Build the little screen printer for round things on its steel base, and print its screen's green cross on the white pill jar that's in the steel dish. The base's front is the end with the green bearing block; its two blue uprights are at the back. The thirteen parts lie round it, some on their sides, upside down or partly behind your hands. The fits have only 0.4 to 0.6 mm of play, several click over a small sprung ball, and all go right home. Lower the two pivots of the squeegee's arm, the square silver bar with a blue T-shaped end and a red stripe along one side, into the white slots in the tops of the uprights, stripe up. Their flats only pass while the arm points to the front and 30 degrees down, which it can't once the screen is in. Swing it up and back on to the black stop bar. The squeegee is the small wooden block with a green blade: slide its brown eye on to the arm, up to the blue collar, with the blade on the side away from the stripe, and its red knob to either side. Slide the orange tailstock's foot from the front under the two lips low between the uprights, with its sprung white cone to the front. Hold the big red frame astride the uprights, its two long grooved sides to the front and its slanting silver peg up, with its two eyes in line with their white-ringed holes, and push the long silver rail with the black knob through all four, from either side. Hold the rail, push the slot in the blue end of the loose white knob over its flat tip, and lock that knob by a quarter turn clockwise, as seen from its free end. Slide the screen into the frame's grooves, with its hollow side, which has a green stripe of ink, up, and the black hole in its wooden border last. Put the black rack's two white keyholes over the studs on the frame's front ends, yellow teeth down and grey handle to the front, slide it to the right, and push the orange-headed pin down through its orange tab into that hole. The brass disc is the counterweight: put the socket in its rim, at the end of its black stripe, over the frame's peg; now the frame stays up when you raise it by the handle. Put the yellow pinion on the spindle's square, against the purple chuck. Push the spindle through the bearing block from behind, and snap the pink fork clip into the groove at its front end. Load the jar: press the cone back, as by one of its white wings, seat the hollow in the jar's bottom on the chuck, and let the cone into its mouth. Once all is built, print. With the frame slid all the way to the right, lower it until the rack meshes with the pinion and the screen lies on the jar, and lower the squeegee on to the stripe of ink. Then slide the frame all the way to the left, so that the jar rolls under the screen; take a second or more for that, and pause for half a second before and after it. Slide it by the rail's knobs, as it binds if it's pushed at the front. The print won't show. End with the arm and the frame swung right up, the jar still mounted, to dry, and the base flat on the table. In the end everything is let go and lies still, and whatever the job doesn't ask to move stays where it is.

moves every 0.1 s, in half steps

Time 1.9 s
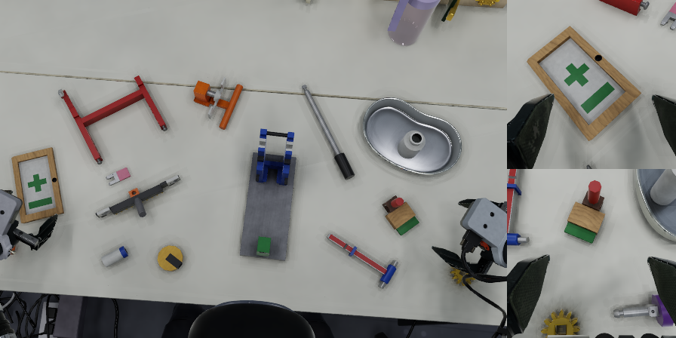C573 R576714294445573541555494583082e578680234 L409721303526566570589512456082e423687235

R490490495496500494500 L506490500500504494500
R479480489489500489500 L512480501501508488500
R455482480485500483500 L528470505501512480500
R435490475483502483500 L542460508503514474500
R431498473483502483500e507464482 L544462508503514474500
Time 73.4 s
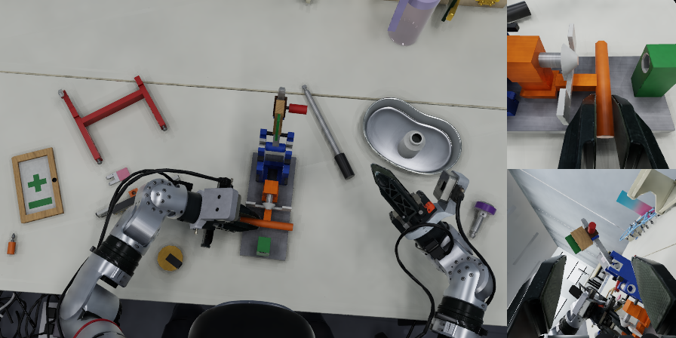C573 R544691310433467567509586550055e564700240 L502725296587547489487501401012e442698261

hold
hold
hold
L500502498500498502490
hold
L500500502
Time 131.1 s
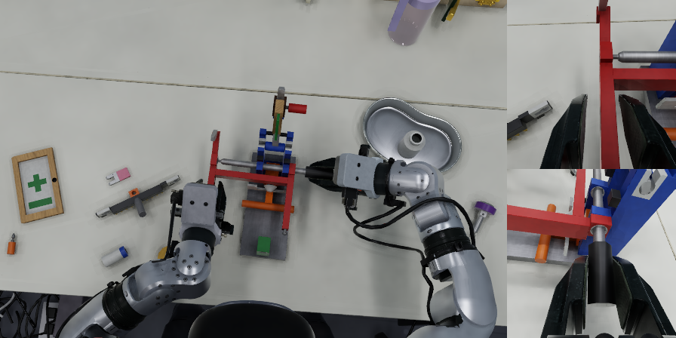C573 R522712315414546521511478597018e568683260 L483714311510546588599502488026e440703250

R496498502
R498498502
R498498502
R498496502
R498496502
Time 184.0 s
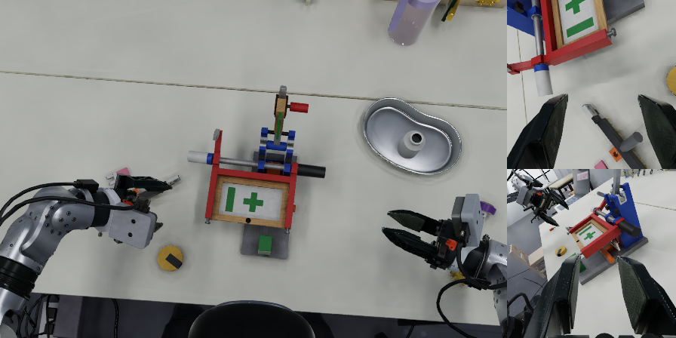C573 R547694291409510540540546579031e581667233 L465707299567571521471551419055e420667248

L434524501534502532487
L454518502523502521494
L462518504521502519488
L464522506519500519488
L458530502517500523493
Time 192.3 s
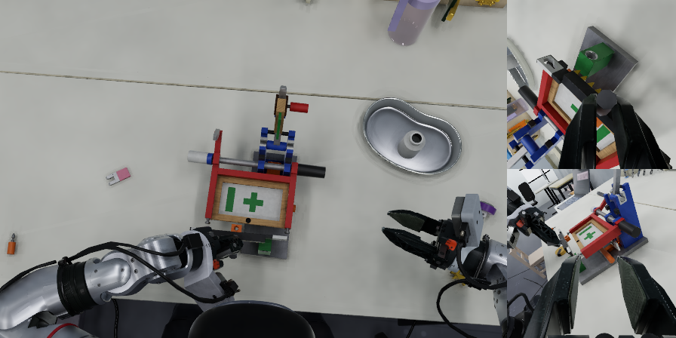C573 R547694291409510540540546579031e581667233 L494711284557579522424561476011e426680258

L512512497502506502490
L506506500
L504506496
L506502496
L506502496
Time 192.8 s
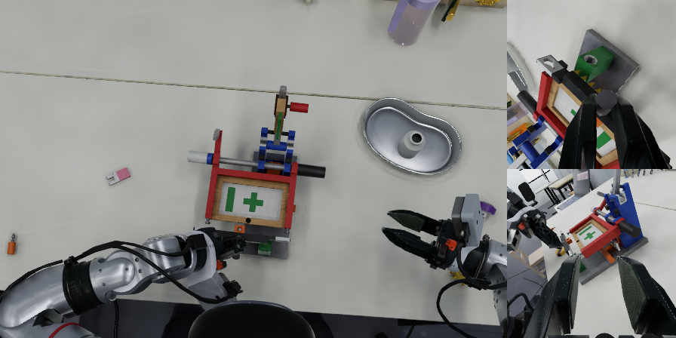C573 R547694291409510540540546579031e581667233 L495712284556580522424560477011e427682258

L504502498
hold
hold
hold
hold
L502502504
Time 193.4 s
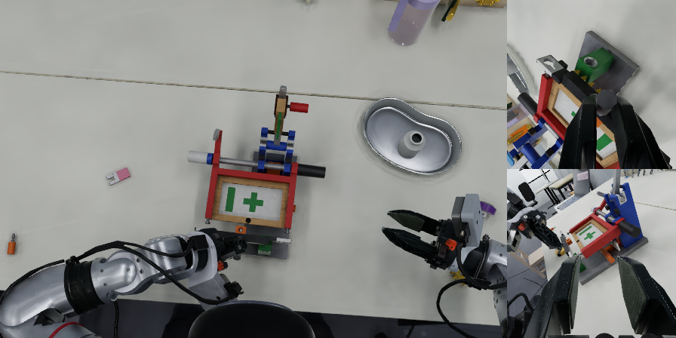C573 R547694291409510540540546579031e581667233 L496712284556580522423560478011e428683259

L504504508504502498490
L502504508
L500504506
L498504502
hold
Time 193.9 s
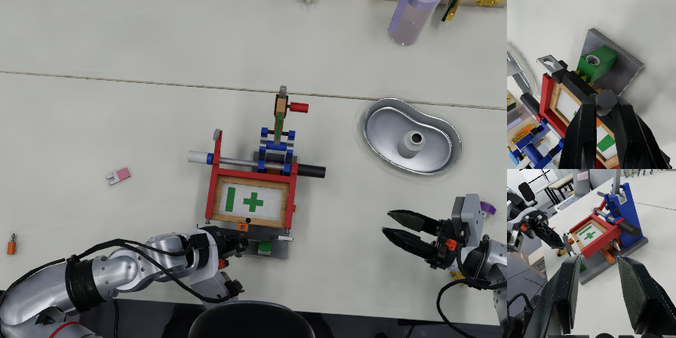C573 R547694291409510540540546579031e581667233 L496713285557579523424562480011e428683259

L500502502
L498502506
L498502508
L500500508
L500500508
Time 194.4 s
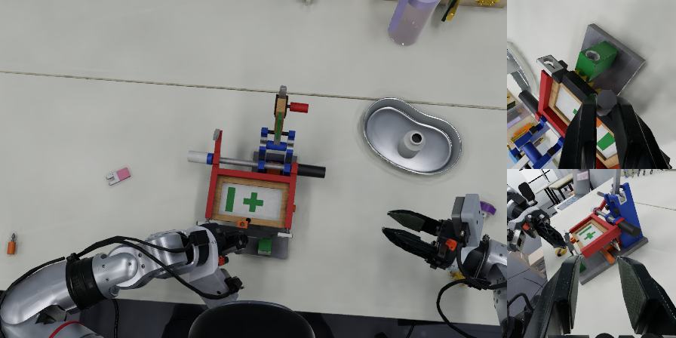C573 R547694291409510540540546579031e581667233 L496713287557579524424561480011e428683259

L500500508
L503500510
L503500514
L502500508
L500500502
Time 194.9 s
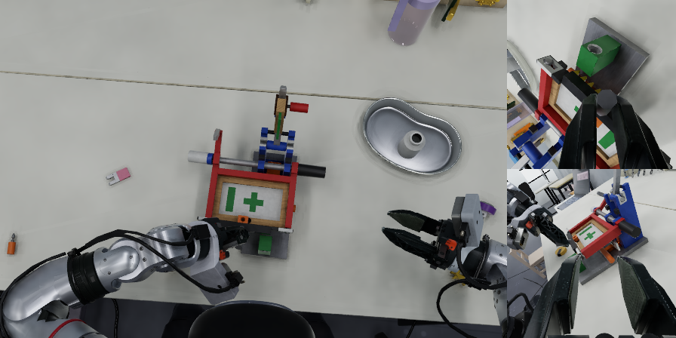C573 R547694291409510540540546579031e581667233 L496713288557579523423561481011e429683260

Le504510498
Le504510498
hold
hold
hold
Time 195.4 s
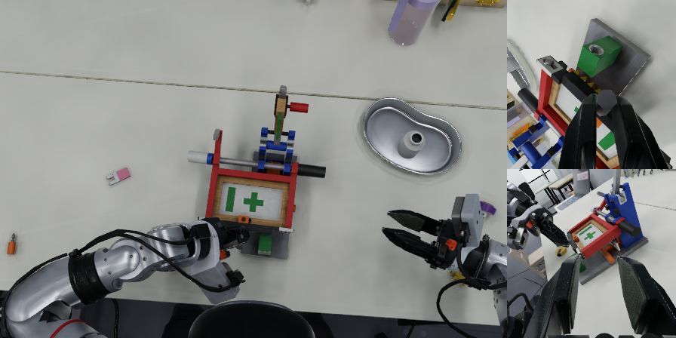C573 R547694291409510540540546579031e581667233 L496713289557579523424561480012e429684260

L500498502500498502490
L502498504
L506498502
L508498502
L510500499
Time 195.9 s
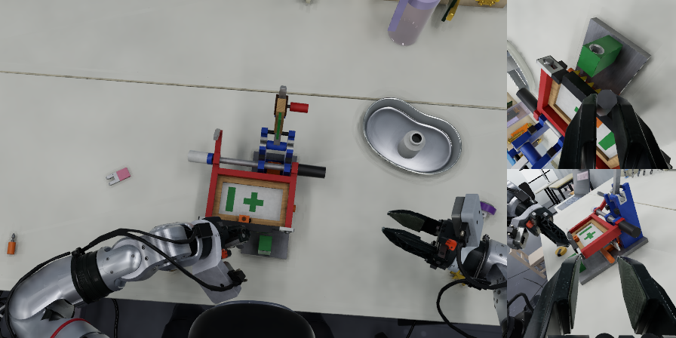C573 R547694291409510540540546579031e581667233 L497713289556580523423560479012e430685261

L512500499
L512498499
L514498499
L516498499
L516498499
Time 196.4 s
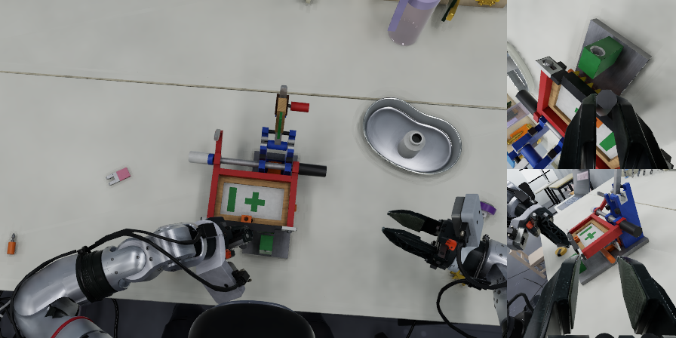C573 R547694291409510540540546579031e581667233 L498713289555580523422559478012e431685262

L514498499
L510498499
L506500498
L502500496500502498490
L504500496
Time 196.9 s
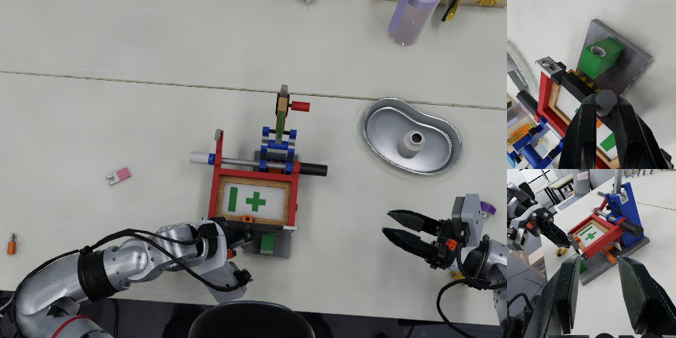C573 R547694291409510540540546579031e581667233 L498713289555580523423560478012e431686262

L504500496
L504500496
L504500496
L504500496
L504500496
L504500496
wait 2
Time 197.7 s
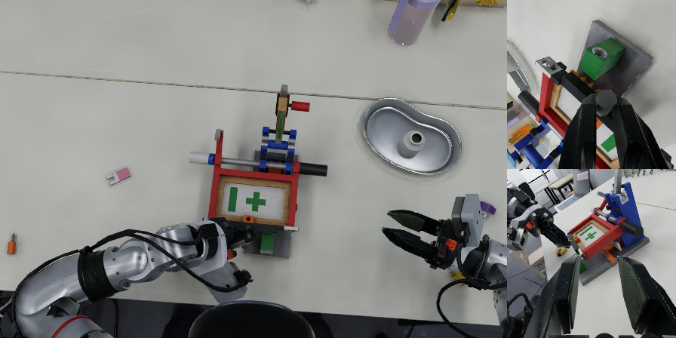C573 R547694291409510540540546579031e581667233 L499713289556580523423560479012e431686262

hold
L498498502
L498496504500500504490
L500496504
L502498504
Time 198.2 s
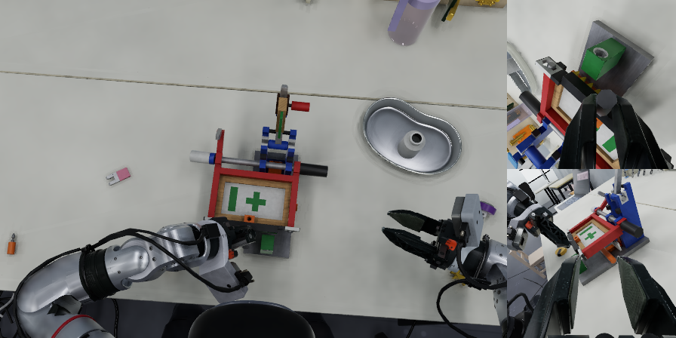C573 R547694291409510540540546579031e581667233 L499713289555580523422559479012e432686263

L504500504
L506498504
L506498504
L506500504
L504500504
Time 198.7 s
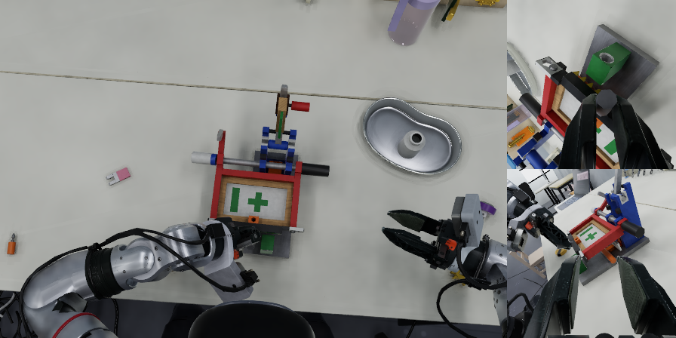C573 R547694291409510540540546579031e581667233 L501713288555580522422559478012e433687264

L500498504
L494498502
L490500501500500502490
L492500502
L492500502
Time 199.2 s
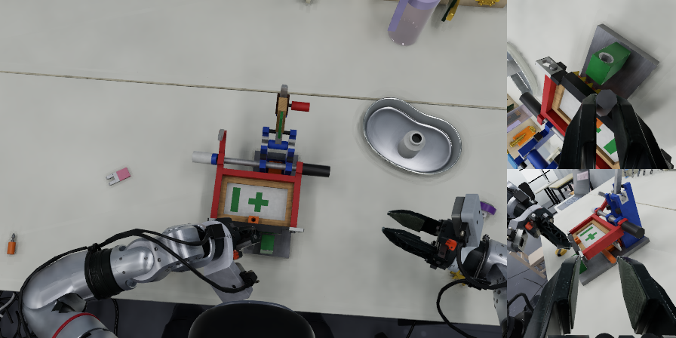C573 R547694291409510540540546579031e581667233 L500713288555580523422559479012e433686264

L494500502
L494500502
L494500502
L494500502
L494500502
L496500502
L496500502
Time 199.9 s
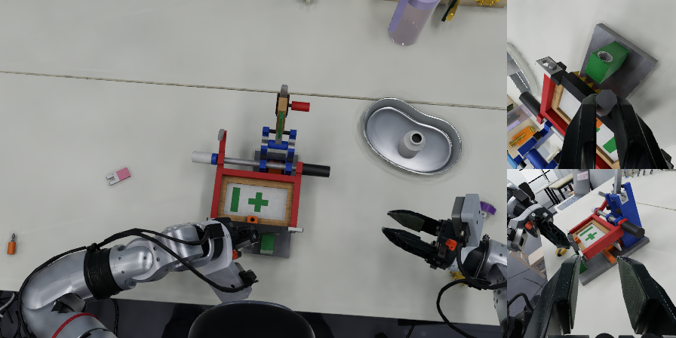C573 R547694291409510540540546579031e581667233 L500713288555581523422559479012e433686264

hold
L502498504
L506498504
L508498504
L510500501
L508500502
L508498502
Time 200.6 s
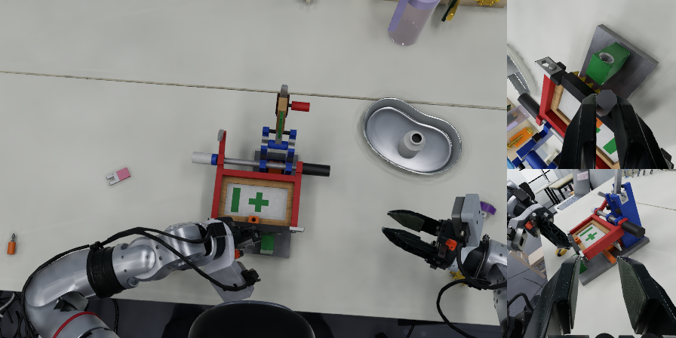C573 R547694291409510540540546579031e581667233 L501713288554581522422558478012e434687264

L506498500500502498490
L504500498
L504500498
L504500500
hold
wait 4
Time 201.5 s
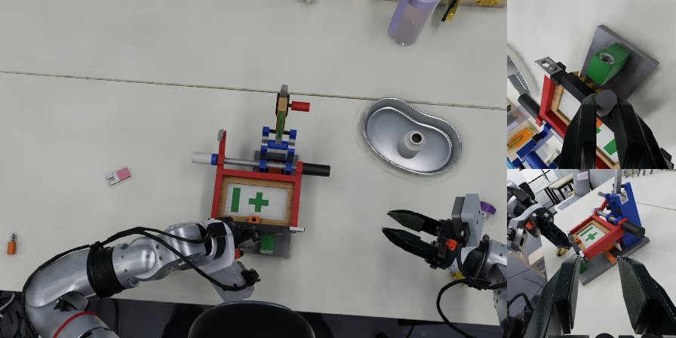C573 R547694291409510540540546579031e581667233 L501713288554581522422558478012e434687264

hold
hold
hold
L502498500500502500514
L502498500500502500512
L502498500500502500509
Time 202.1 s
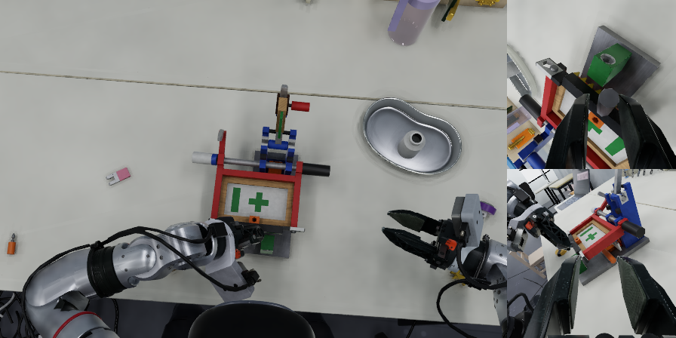C573 R547694291409510540540546579031e581667233 L501713288555581521422558479023e434687265

hold
hold
hold
L496496498
L494494498500498500500
L490492499
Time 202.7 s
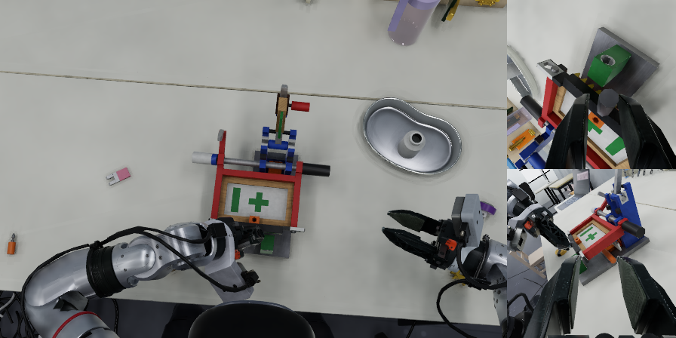C573 R547694291409510540540546579031e581667233 L501712288555581521422558479023e433686264

L490490499
L476472493500498502500
L465454486
L445458485502500504500
L431472485504502506500
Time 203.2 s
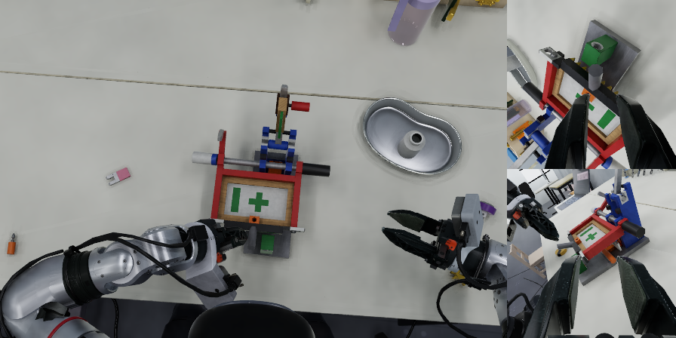C573 R547694291409510540540546579031e581667233 L492707286552582522420556478023e428680260

L427484488504502506500
L429490490508506508500
L429494492511508511500
L426496498511508513500
L426496500513508515500
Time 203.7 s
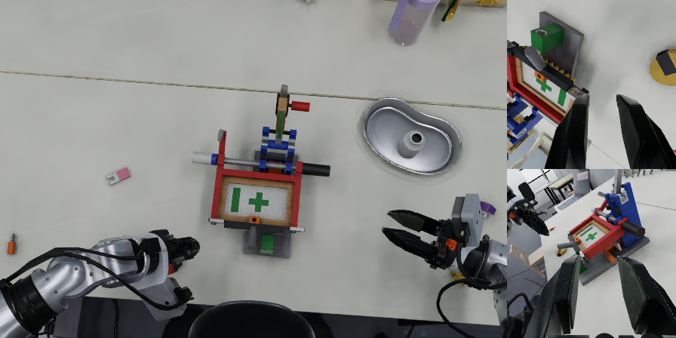C573 R547694291409510540540546579031e581667233 L475708282544587523414548481023e419666245

L426498504515508515500e493478444
L428492512521510517500e493528450
L421488522525508519505
L409498513519506525505
L408504507515506523500
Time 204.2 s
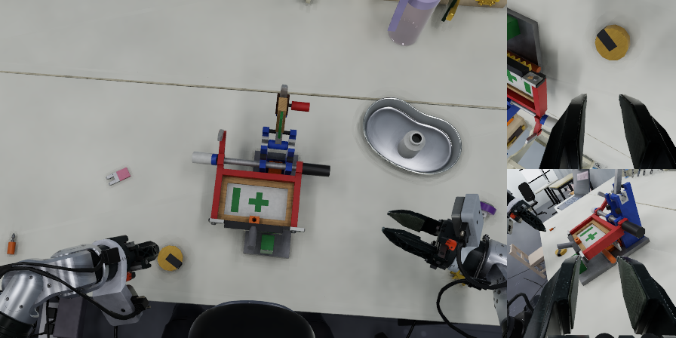C573 R547694291409510540540546579031e581667233 L458708282536589529409540490027e418669234

L408508503513506523500
L408512499513504523500
L408512497511504523500
L408512497509504524506
L406514495509504526506
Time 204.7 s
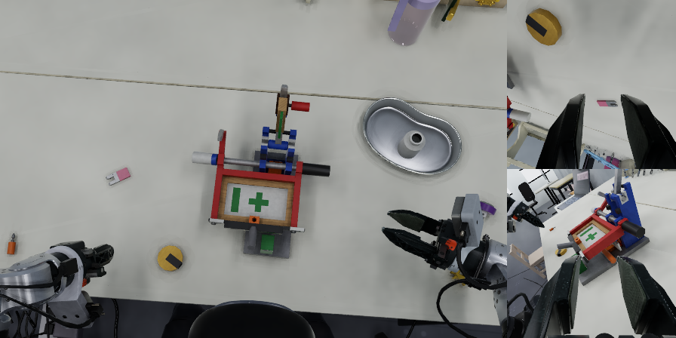C573 R547694291409510540540546579031e581667233 L440711282524590537404527497031e419675229

L408514495509504524500
L406516493507504524500e503506488
L403518489503502526500
L395518491506498530500
L400512499509500526500
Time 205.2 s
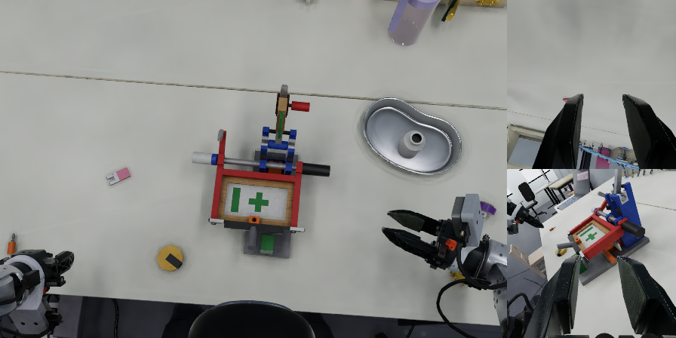C573 R547694291409510540540546579031e581667233 L423715281515590542401516501033e420677226

L398514499509500526500e496432462
L408510505509504524500
L441502513511504515500
L453502516510502509500
L456508508506500508500
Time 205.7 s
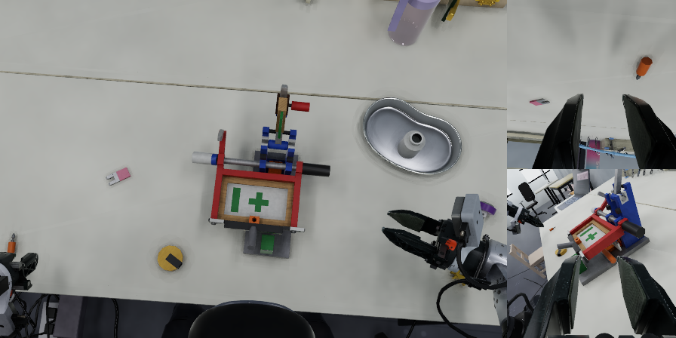C573 R547694291409510540540546579031e581667233 L409717281506588547400505503033e419667222

L454512502502500508500
L460510502502500508500
L466508500500500506500
L470508498498500506500
L472506495498500506500e499476514
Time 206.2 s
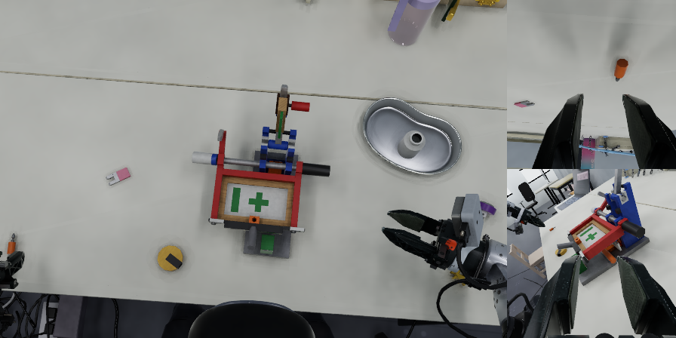C573 R547694291409510540540546579031e581667233 L403719282504587548400502504033e419663224

L474506495498500506500e499474514
L478506499
L480504503
L484504499
L488502497e500488508
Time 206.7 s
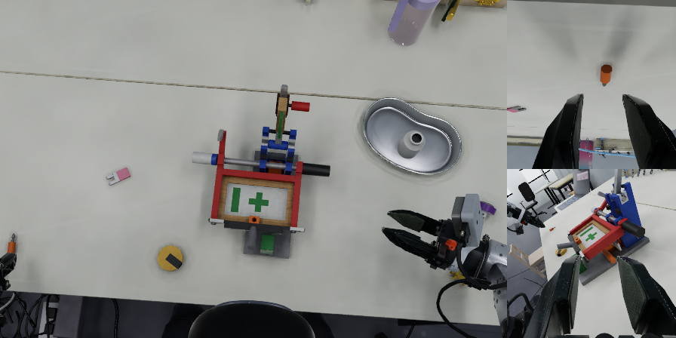C573 R547694291409510540540546579031e581667233 L400720282503588548400501504033e419661226

L492500496e500488506
L494498498
L492498498
L492498496
L492498498
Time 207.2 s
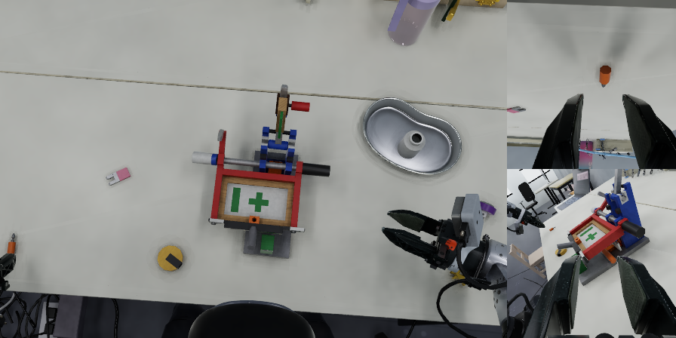C573 R547694291409510540540546579031e581667233 L399720282503588548400501504033e419659226

L496498500
hold
hold
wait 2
L500512508
L499526516
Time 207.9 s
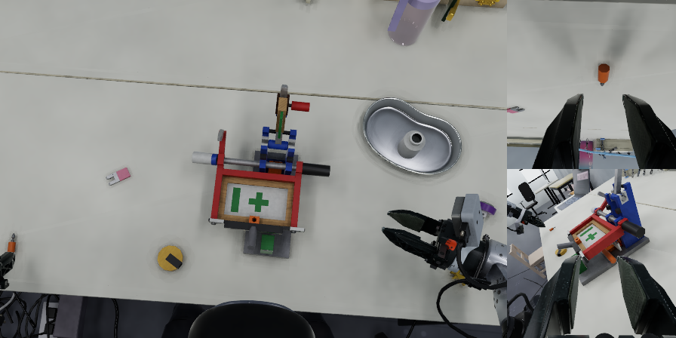C573 R547694291409510540540546579031e581667233 L399721283503587548400501505033e419659228

L495538516
L493544510e500496546
L492540502494496502500e500494540
L492534496496496502500
L494528490496494500500
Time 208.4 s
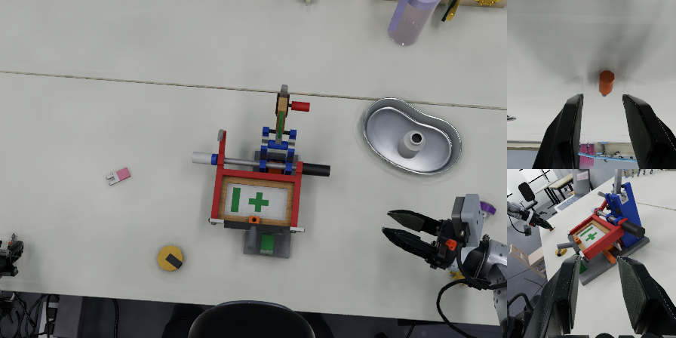C573 R547694291409510540540546579031e581667233 L399727288503587550400500505033e418660235

L494520490
L493516488494498500500
L496514490
L496510492e500496508
L496508490e500492508
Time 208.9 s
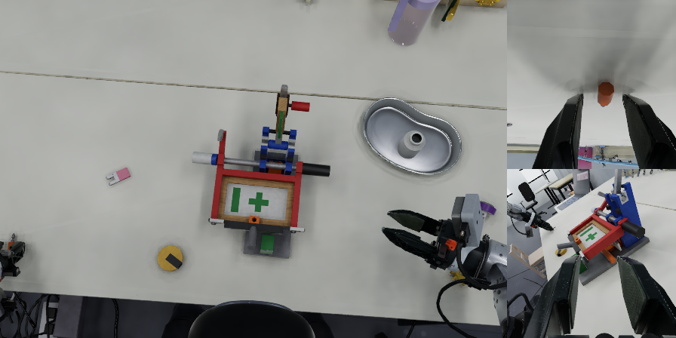C573 R547694291409510540540546579031e581667233 L399729288502588548400500504033e418661236

L496504492498500502467
L496502496500498500467
L498502498498500500482
L498502498498500500491
L498504494498500502491
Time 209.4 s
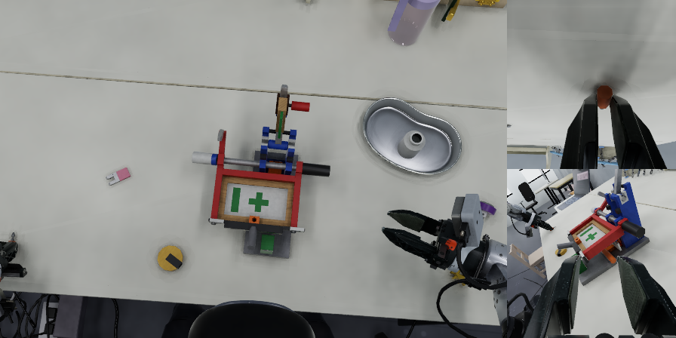C573 R547694291409510540540546579031e581667233 L399729288502588548400500504010e418660237

L498502496498500502491
L500494498
L502486498
L502464502
L507442514506500498491
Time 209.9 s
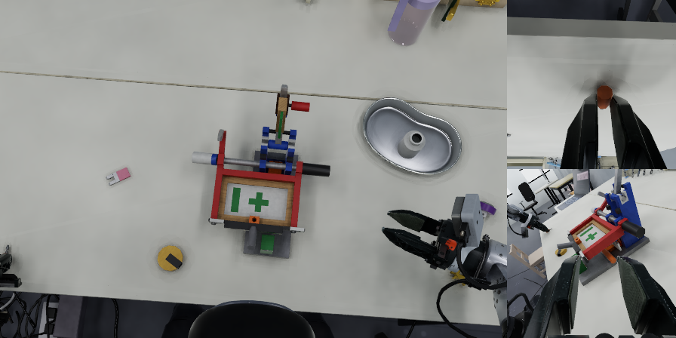C573 R547694291409510540540546579031e581667233 L397728282500591541400499502010e419657237

L512444537514502495491
L510456546518504497491
L503484520508504502491
L498492508
L498494506
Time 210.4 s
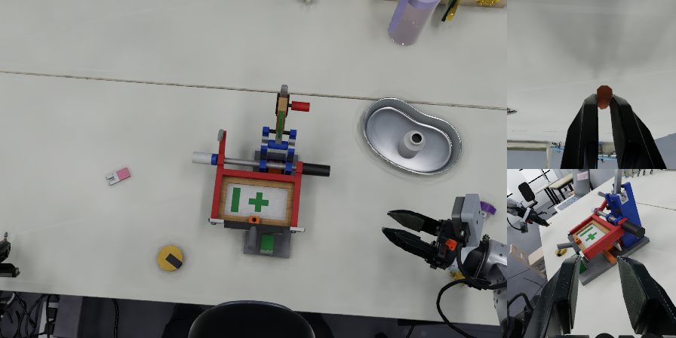C573 R547694291409510540540546579031e581667233 L399722287502588547400500503010e419656235

L498496504
L498498502
hold
hold
hold
L502496502504496498491
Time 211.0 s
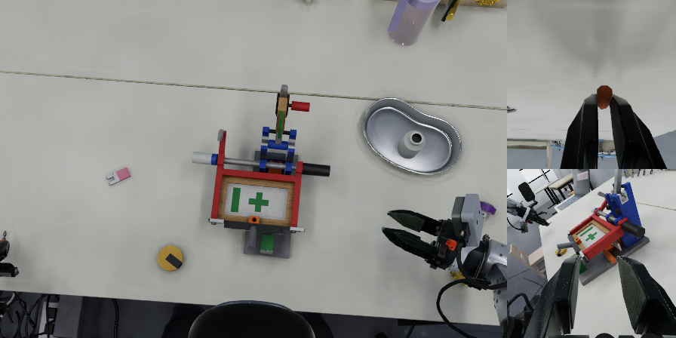C573 R547694291409510540540546579031e581667233 L398722287502588548400500503010e419656234

L502494500510490497491
L508488502520480493491
L512486501526474491491
L518482507527470489491
L525482511529470487491
